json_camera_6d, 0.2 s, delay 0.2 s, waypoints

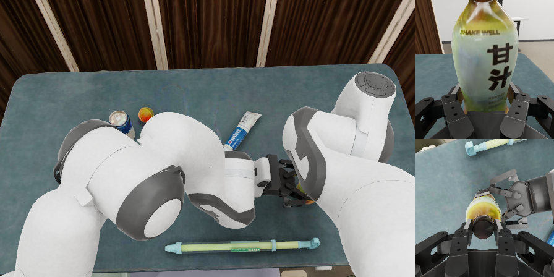R 293 68 912, 1 50 87, -96 -22 14, 29. L 292 131 1026, 97 9 22, 3 87 -49, 59. Camera 1052, -1 -49 -87
{"right": {"position": [0.293, 0.068, 0.912], "rotation": [-0.265, 0.839, -0.476, -0.964, -0.224, 0.142], "gripper": 0.029}, "left": {"position": [0.292, 0.131, 1.026], "rotation": [0.233, -0.479, -0.846, 0.027, 0.873, -0.487], "gripper": 0.059}}

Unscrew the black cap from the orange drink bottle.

{"right": {"position": [0.292, 0.066, 0.908], "rotation": [0.264, 0.836, -0.482, -0.964, 0.235, -0.122], "gripper": 0.000}, "left": {"position": [0.290, 0.135, 1.032], "rotation": [0.247, -0.483, -0.840, 0.026, 0.870, -0.492], "gripper": 0.020}}
